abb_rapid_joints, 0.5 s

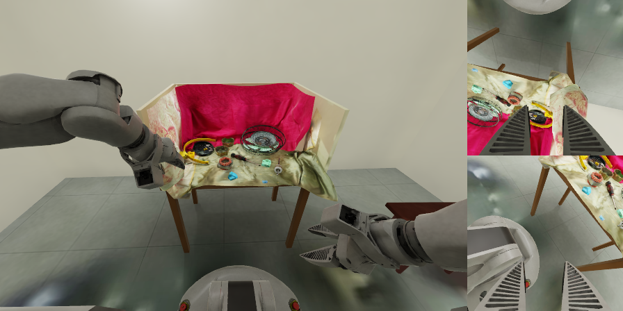R joints -123 -60 50 -172 49 -75 18, 147 -187 151, 47 29 -83, 81 -51 27, 67. L joints 29 88 30 -149 27 -14 -78, 339 226 270, 61 -1 -79, -18 97 -15, 57. Base. Camera -118 25 614, 84 0 -54, -1 -100 0
T_ROB_R: MoveAbsJ [-122.8,-60.2,50.3,-172.5,48.6,-75.4,18.2], vmax, fine, tool0;
T_ROB_R: g_MoveTo 67.1;
T_ROB_L: MoveAbsJ [28.9,87.7,29.6,-149.3,26.7,-13.7,-78.3], vmax, fine, tool0;
T_ROB_L: g_MoveTo 57.4;
Set_base [0.0,0.0,0.0];

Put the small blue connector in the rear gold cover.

T_ROB_R: MoveAbsJ [-111.5,-81.8,46.1,-165.6,70.1,-76.4,9.6], vmax, fine, tool0;
T_ROB_R: g_MoveTo 54.0;
T_ROB_L: MoveAbsJ [-11.7,84.9,76.1,-144.9,25.5,-15.0,-78.3], vmax, fine, tool0;
T_ROB_L: g_MoveTo 41.7;
